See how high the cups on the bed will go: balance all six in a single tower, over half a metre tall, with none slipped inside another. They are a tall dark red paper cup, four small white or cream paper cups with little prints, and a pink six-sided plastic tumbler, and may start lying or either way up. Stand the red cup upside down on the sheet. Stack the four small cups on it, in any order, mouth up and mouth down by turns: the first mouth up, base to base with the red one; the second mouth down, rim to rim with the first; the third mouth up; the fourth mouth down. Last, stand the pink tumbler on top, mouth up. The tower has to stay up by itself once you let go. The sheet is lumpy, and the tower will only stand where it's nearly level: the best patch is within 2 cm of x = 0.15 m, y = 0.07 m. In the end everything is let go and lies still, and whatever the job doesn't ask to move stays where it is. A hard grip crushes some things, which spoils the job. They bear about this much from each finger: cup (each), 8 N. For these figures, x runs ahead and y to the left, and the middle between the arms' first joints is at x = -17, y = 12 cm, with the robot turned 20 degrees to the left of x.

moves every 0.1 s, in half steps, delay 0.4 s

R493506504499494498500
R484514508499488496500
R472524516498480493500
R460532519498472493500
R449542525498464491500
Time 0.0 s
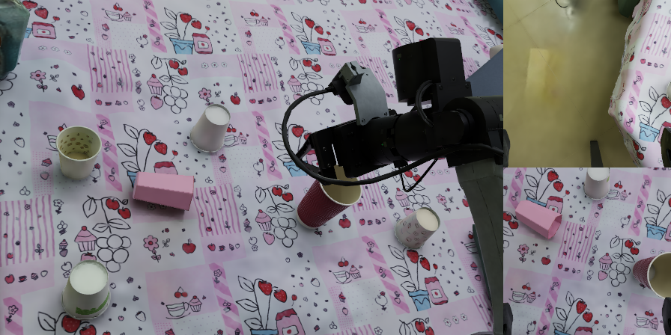C553 R573636355474588539586502551098 L456636282475589539584500554098

R440550527496458489500
R434554527496454489500
R434556527496454489500
R448540518498464493500
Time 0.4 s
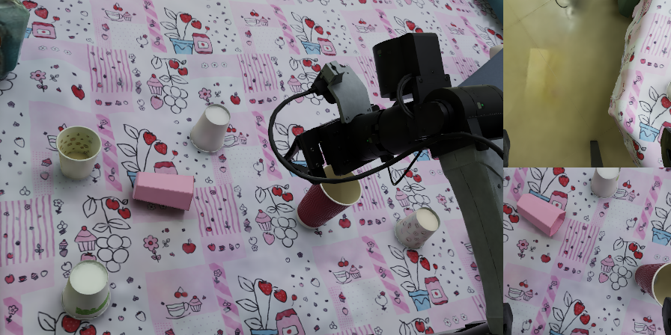C553 R569640357474590535581500559098 L456636282475589539584500554098

R449542517498464493500
R442546519497462495500
R444542518499464496500
R444546518497464495500
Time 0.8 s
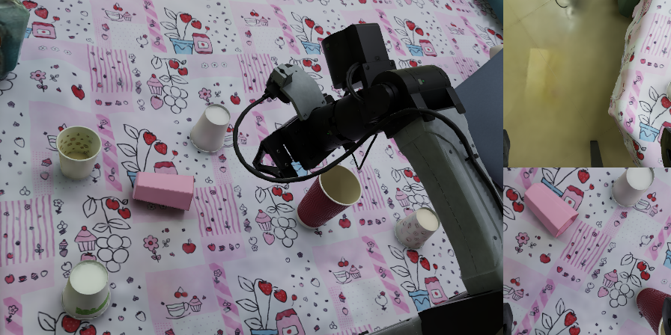C553 R560650362475593526566497575098 L456636282475589539584500554098

R442546519499464496500
R442544519499466498500
R440546519499464498500
R440544521500462498500
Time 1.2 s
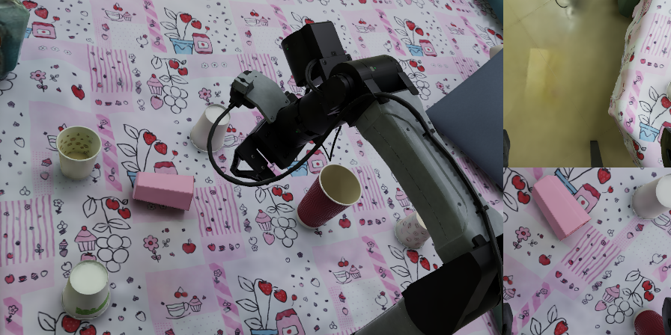C553 R553658365476595518553497585098 L456636282475589539584500554098

R439538522502464500500
R442540521502464500500
R446534520502466500500
R449530517501468502500
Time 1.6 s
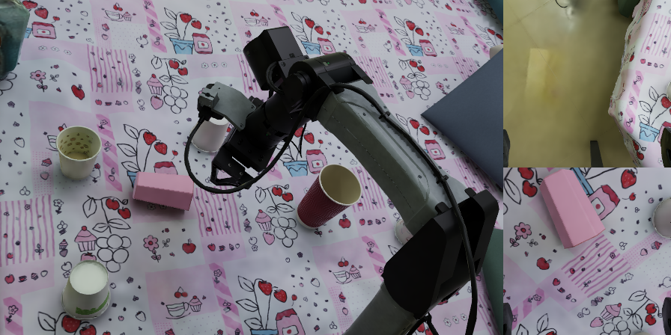C553 R546669367480597510538498593098 L456636282475589539584500554098

R457518515503476505500
R462512514505478505500
R464508512505480505500
R465508510503480505500
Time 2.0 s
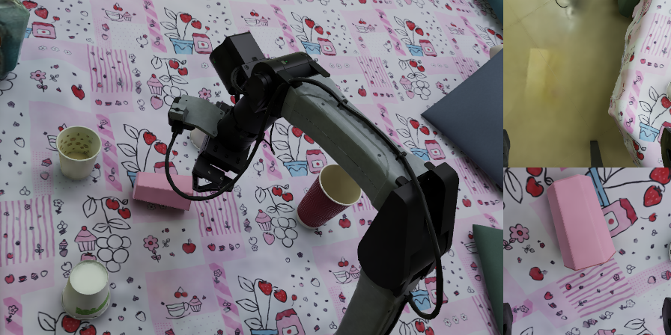C553 R540679369483598504522500598098 L456636282475589539584500554098

R467508511503482505500
R469504511503484505500
R469502511503486505500
R469502509503486505500
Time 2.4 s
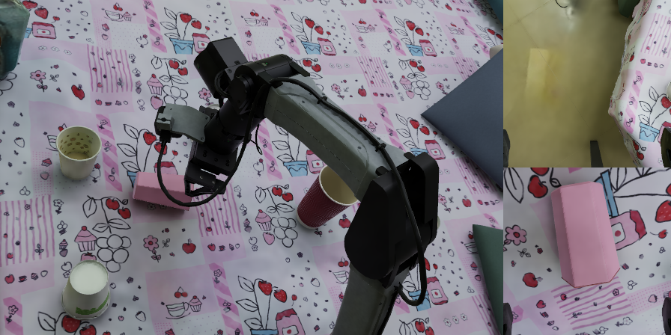C553 R537684370484599501512501599098 L456636282475589539584500554098

R471502508503486505500
R473500508503488505500
R475494510505492505500
R477490511504494507500
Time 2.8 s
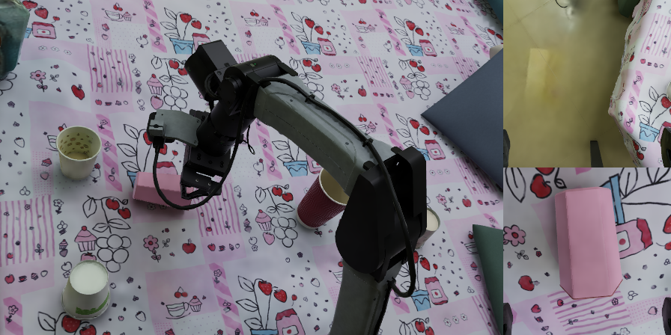C553 R535687370486599499505501600098 L456636282475589539584500554098

R479488511504496507500
R479488511504496507500
R479488511504496507500
R482492506502498507500
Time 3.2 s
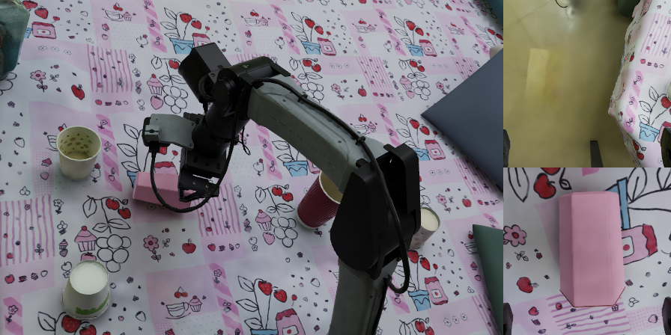C553 R534688369487599498501502600098 L456636282475589539584500554098

R489498502
R494500501
hold
hold
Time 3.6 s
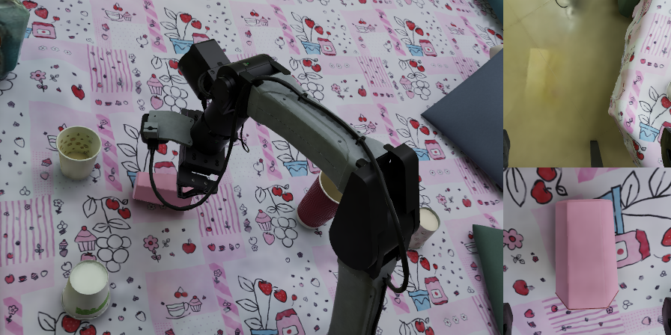C553 R533687371485599500499500600098 L456636282475589539584500554098

hold
hold
R495518497
R489536493
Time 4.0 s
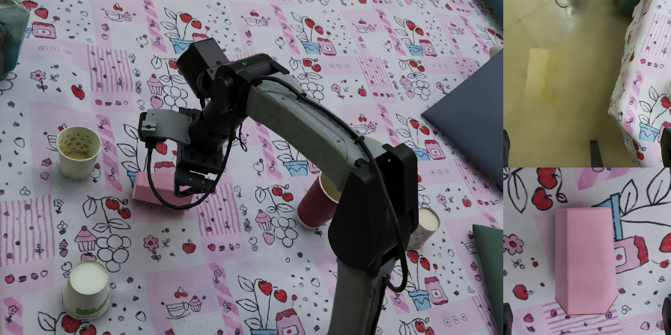C553 R532687371484599499499500600098 L456636282475589539584500554098

R491564487
R499584477491500494500
R508574477490502491500
R509564478490502491500
R506554483493504494500
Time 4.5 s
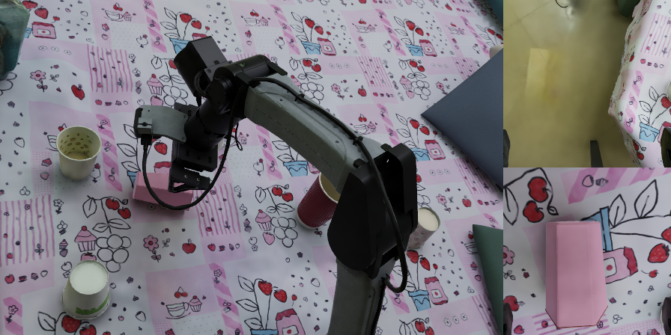C553 R529688373480598503498496600098 L456636282475589539584500554098

R508552483493504494500
R512550482491504494500
R512546482491504494500
R512540484493504494500
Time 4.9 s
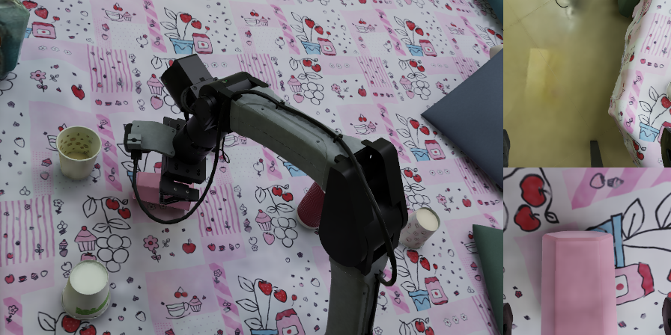C553 R527697372481598502496497600098 L456636282475589539584500554098

R512538482493504494500
R512536484493504494500
R512538484491502494500
R512538484491502494500
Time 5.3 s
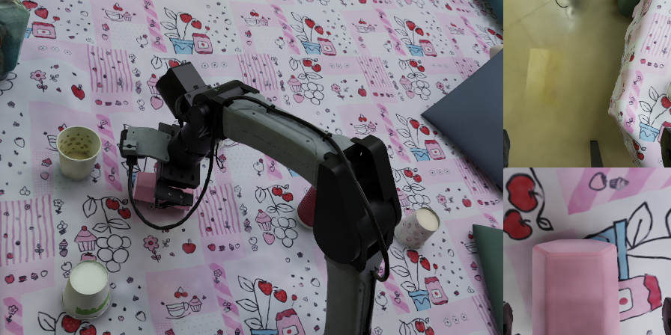C553 R526702372481598502497497600098 L456636282475589539584500554098

R512530484493502494500
R514520485495502495500
R514516485495502495500
R514518483495502495500
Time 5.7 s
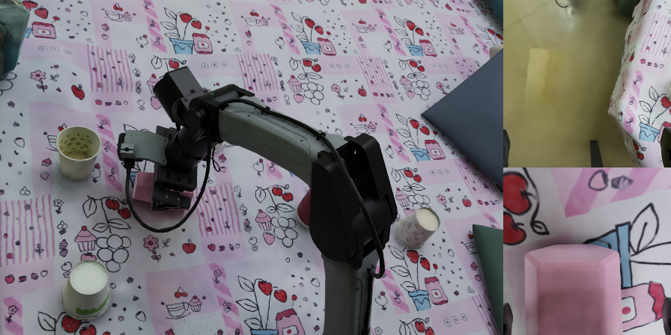C553 R526705373481598502497498600098 L456636282475589539584500554098

R514516483495502495500
R511512486495504495500
R508504494
R505502497
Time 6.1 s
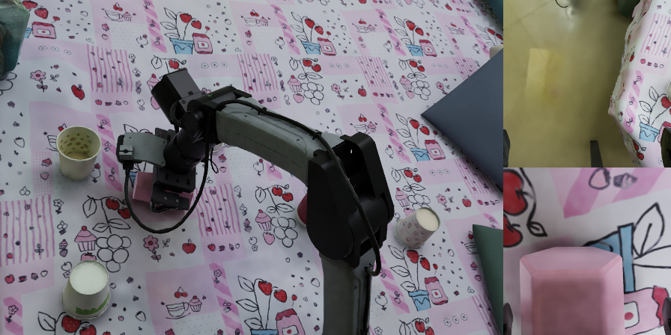C553 R526707373481598501497498600098 L456636282475589539584500554098

R505502497
R505502497
R504502499
hold
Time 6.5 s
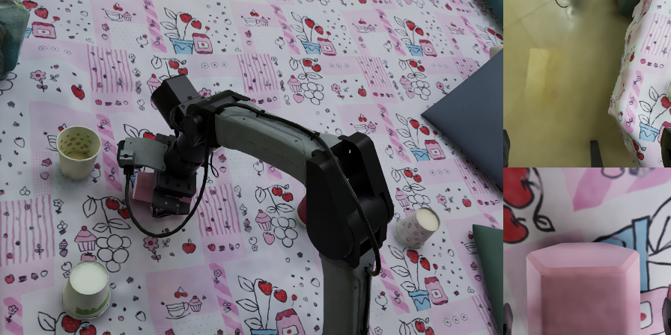C553 R526708371482598500498500600098 L456636282475589539584500554098

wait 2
R500500500502498500465
R500500500502498500465
R502500499500498500483
hold
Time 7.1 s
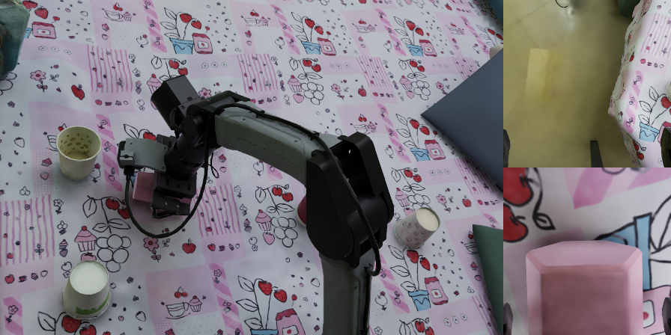C553 R527709371483599499498500600098 L456636282475589539584500554098

hold
hold
hold
hold
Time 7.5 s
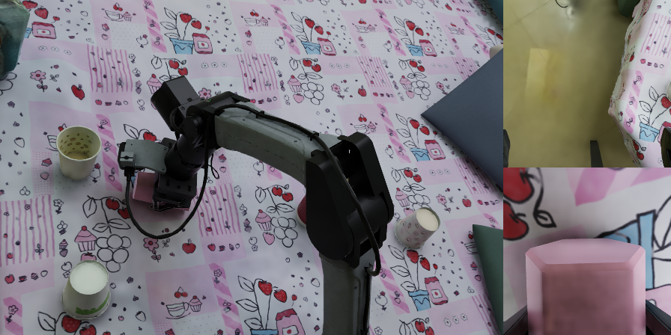C553 R527709371483599499498501600065 L456636282475589539584500554098

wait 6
R500482500
R500466502
R497444503
R489420514505502505500
R480410524510502509500
R477412529514502511500
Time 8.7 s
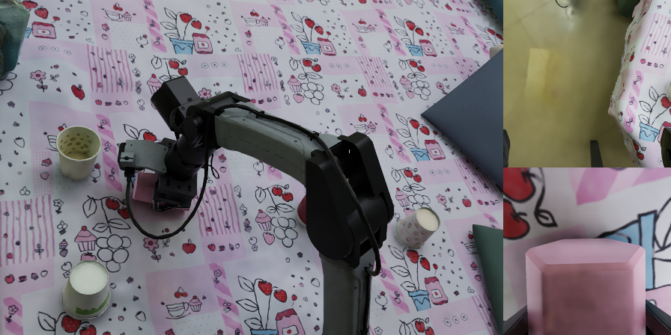C553 R528709370484599498498501600065 L456636282475589539584500554098

R480434524512502511500
R483454521510502509500
R486464517508502508500
R486464517508502508500
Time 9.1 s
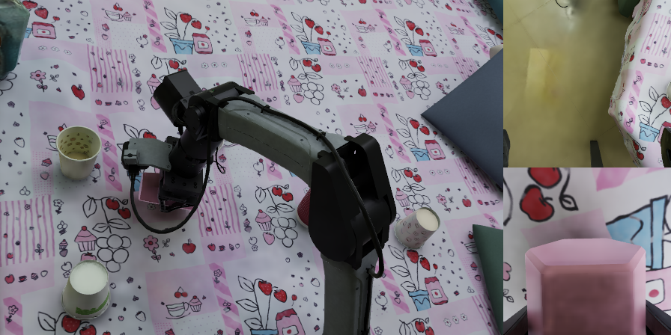C553 R529703368487599495497505600065 L456636282475589539584500554098

R486464517508502508500
R486464517508502508500
R488468516507502506500
R491476510505502505500
R497490503
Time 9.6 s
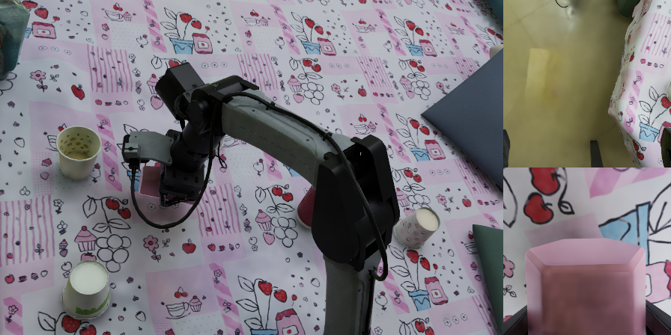C553 R529701369486599496497504600065 L456636282475589539584500554098

hold
hold
R500504498
R500504498
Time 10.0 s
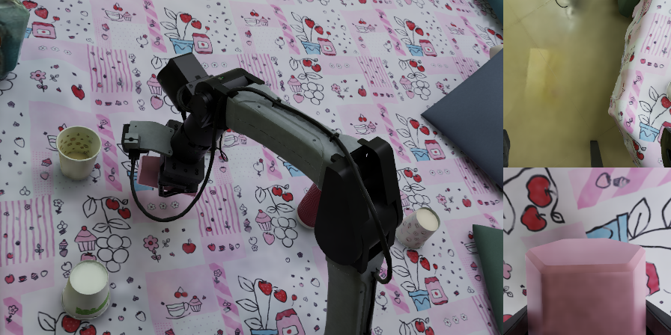C553 R527696371483599500497500600065 L456636282475589539584500554098

R500504498
R500504498
R500504498
R500504498
R500504498
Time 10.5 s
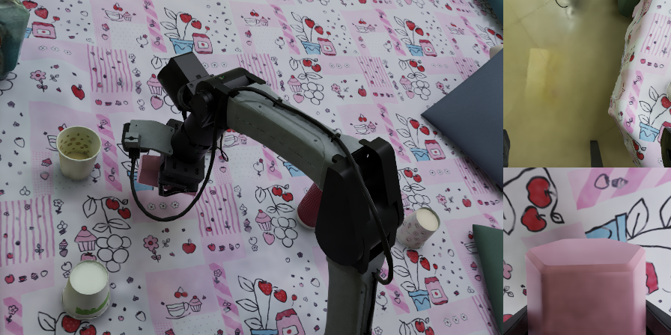C553 R527696371483599500498500600065 L456636282475589539584500554098

R500504498
R500504498
R502504499
R502504499
R502504499
R500504498
R500504498
R518506500499494498500
R537510501499488496500
R559512502499478494500
R579510506499470494500
R588502509503464495500
R591498505503460495500
R578498500505462495500
R578500500506462493500
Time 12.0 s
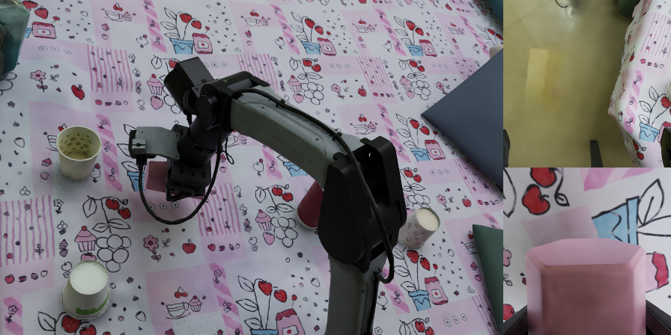C553 R532698371485599497493502600065 L456636282475589539584500554098

R584502500506460491500
R580502503509464490500
R574512501509466490500
R562522500506470491500
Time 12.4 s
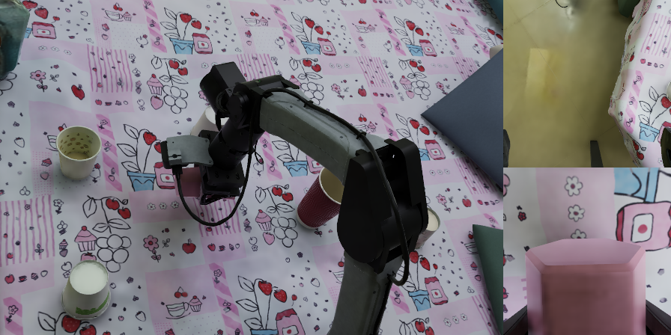C553 R545699371488599494479503598065 L456636282475589539584500554098

R553528502506474491500
R538518505506482493500
R526518504506488493500
R517520506505492495500
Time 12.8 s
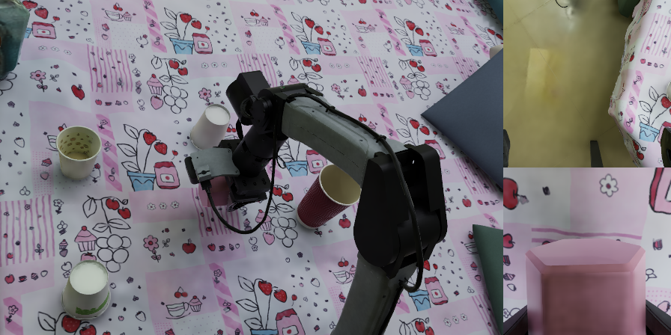C553 R556700370492599494465503593065 L456636282475589539584500554098

R515522506505494495500
R516522504503496495500
R516522502501496494500
R516524502
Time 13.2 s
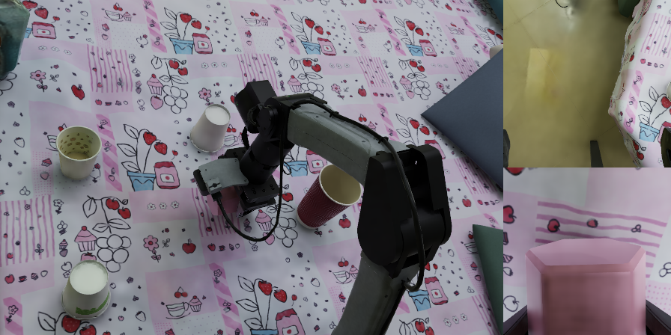C553 R560704370494600494458503590065 L456636282475589539584500554098

R516528504
R516530502
R516528500
R517526498497498495500
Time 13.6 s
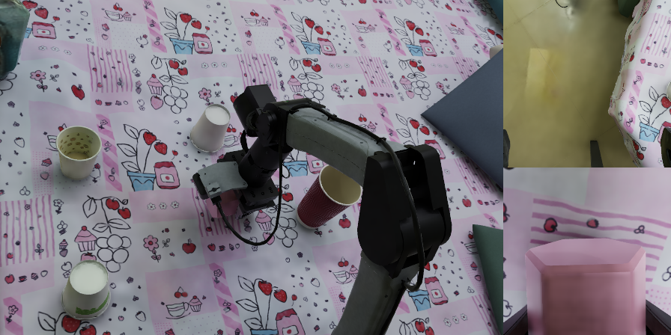C553 R561706370494600496456501590065 L456636282475589539584500554098

R516524500497498495500
R515522499498498493500
R513520499498498493500
R513520499498498493500
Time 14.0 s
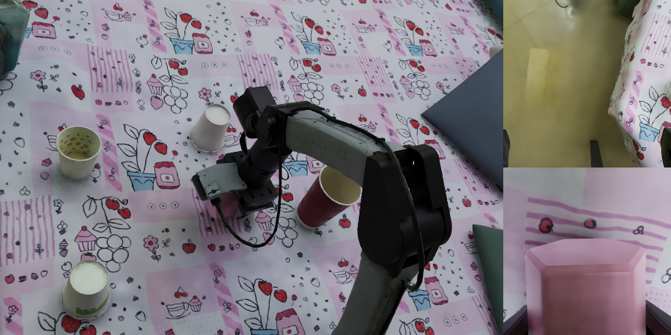C553 R561707370493600497456500590065 L456636282475589539584500554098

R513518499
R511514498
R506506499
hold
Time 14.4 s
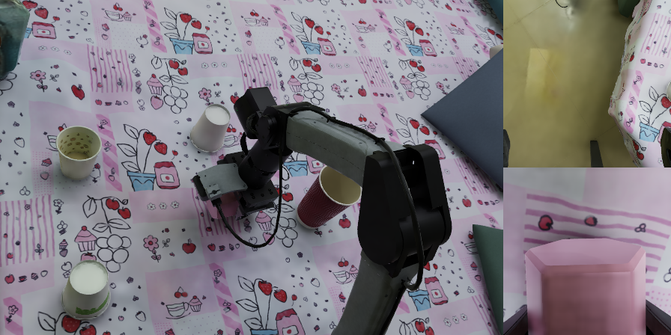C553 R561708371494600497456500590065 L456636282475589539584500554098

hold
hold
hold
R500500500500502502533
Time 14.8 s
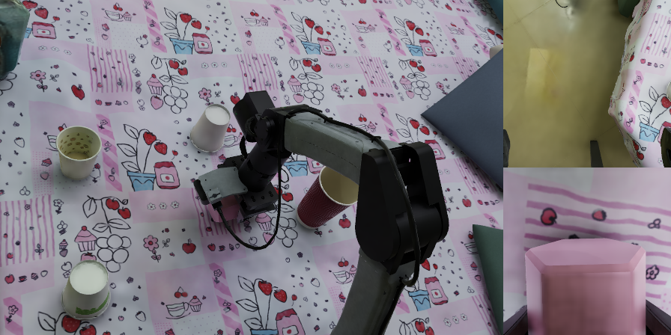C553 R563710370496600496455502589065 L456636282475589539584500554098

R500500500500502502533
R498500500500500502516
hold
hold
hold
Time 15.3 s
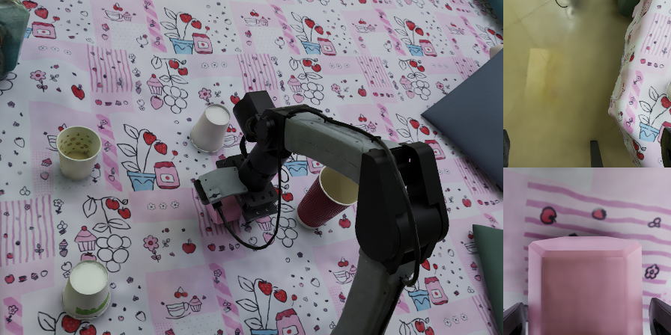C553 R563710370496600496455502589089 L456636282475589539584500554098

R497490503
R496478507
R496466509
R494456515
R493446521505500503500
R492438523507500504500
R494418523509502504500
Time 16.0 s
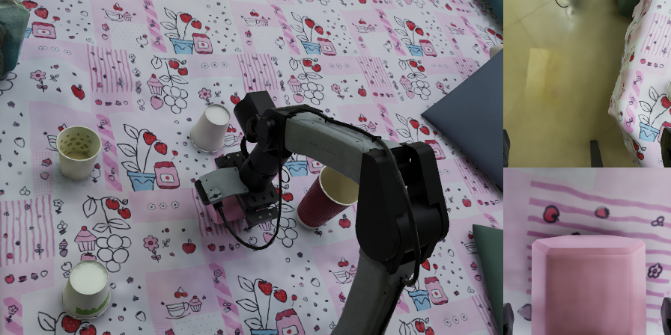C553 R563709370497600494455503589097 L456636282475589539584500554098

R498398524509502506500
R518378529510514517500
R535368533512524528500
R549376528510532535500
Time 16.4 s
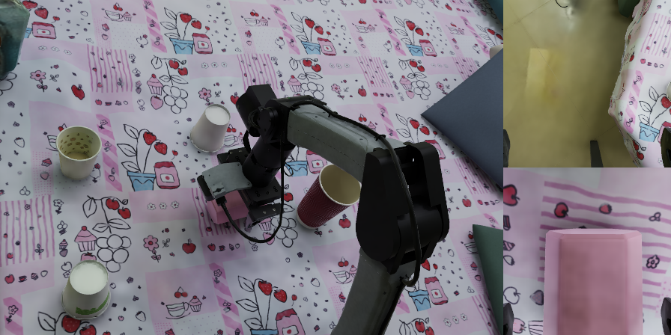C553 R564705369498600491455507589097 L456636282475589539584500554098

R550388522509532539500
R546400515509532541500
R547402511510530544500
R548404507512530544500
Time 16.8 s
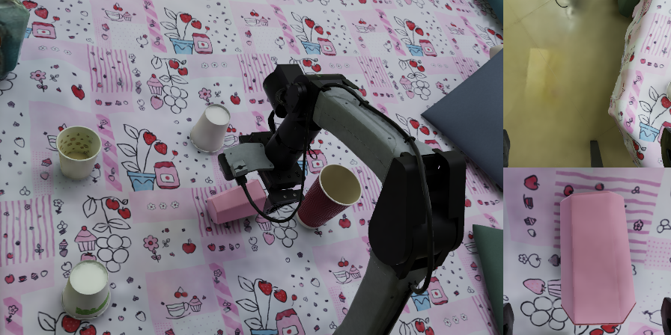C553 R570692371491599490464506593097 L456636282475589539584500554098

R550404508514530544500
R550412504516530543500
R553416502516528543500
R529432501515518530500
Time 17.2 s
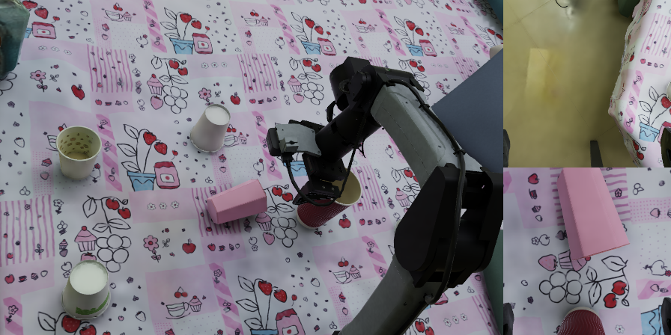C553 R582681372472596493484503599097 L456636282475589539584500554098

R531442499517516531500
R542444496519520533500
R560456490517526539500
R561472488517528539500
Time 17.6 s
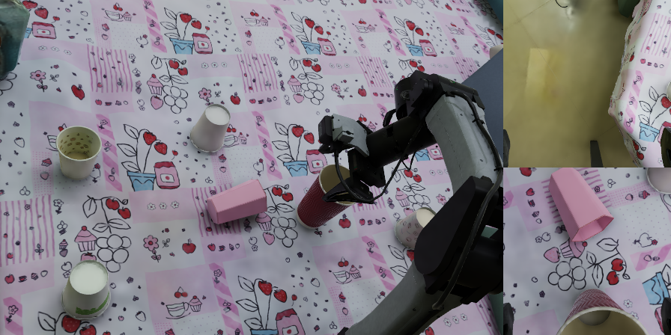C553 R594673372453588502504500600097 L456636282475589539584500554098

R550494489517528541500
R545510492517528541500
R538528497517530539500
R535544500515532539500
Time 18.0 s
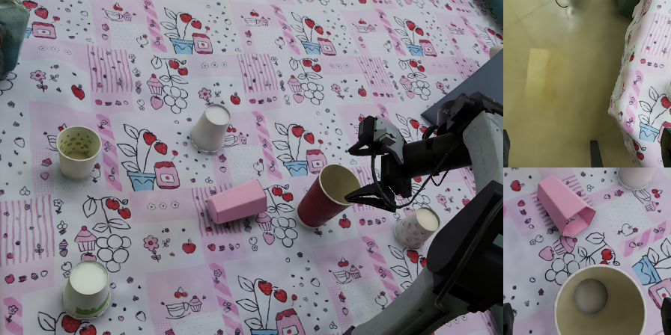C553 R604669371441580514520497598097 L456636282475589539584500554098

R516528500509520531500
R511530498508520529500
R510532500510522525500
R511536496508522527500
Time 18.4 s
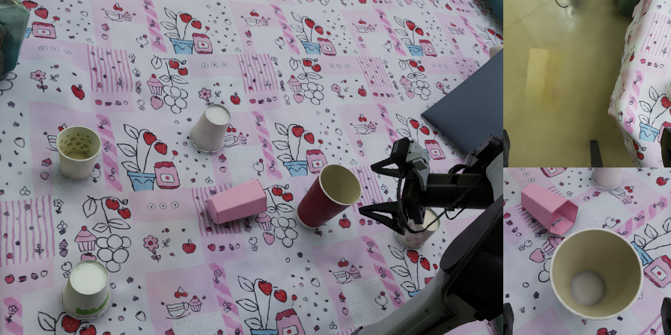C553 R614675368431566530538497593097 L456636282475589539584500554098

R506530493504520526500
R503522497505516522500
R500516498504514519500
R500514498504514517500
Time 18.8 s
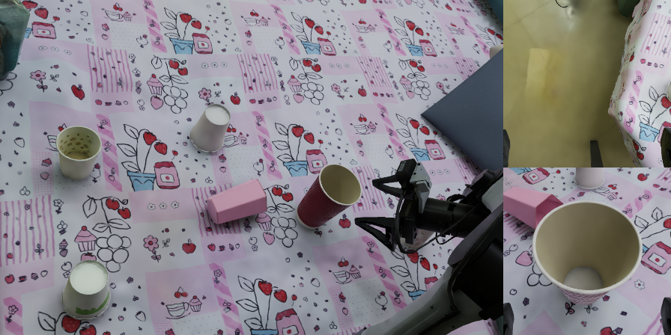C553 R618683367428556541549499587097 L456636282475589539584500554098

R498506500503512513500
R498504500501510513500
R498504500501510513500
R500506498501510513500
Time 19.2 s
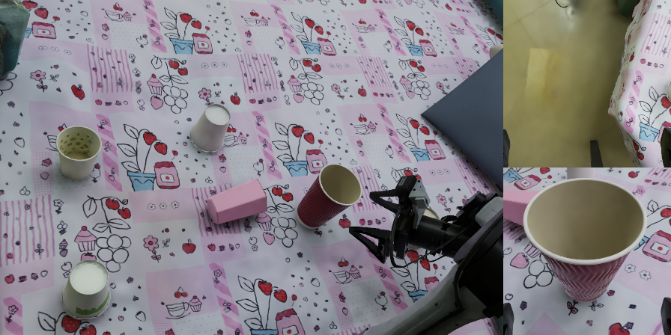C553 R619689366427549548556501583097 L456636282475589539584500554098

R499508498499510512500
R498504500499508512500
R498500501500506510500
R500496502500504508500
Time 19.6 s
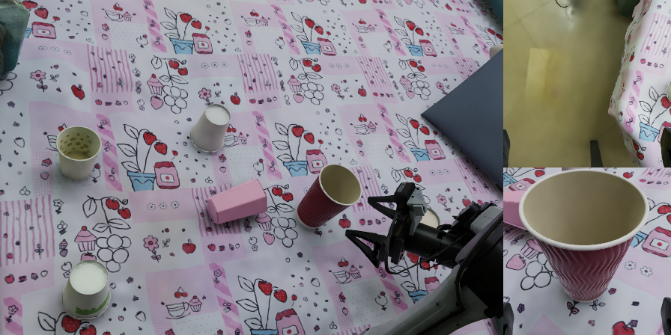C553 R618692365428546552559502581097 L456636282475589539584500554098

R499494504501504506500
R501494504501504504500
R501494504501504506500
R500492502501504506500
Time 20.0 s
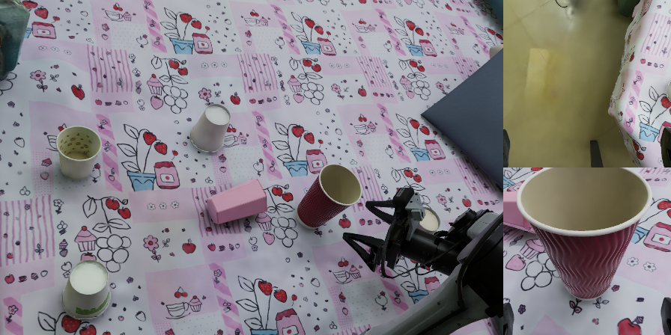C553 R618693364427544553561504579097 L456636282475589539584500554098

R501494502
R500496502
hold
hold
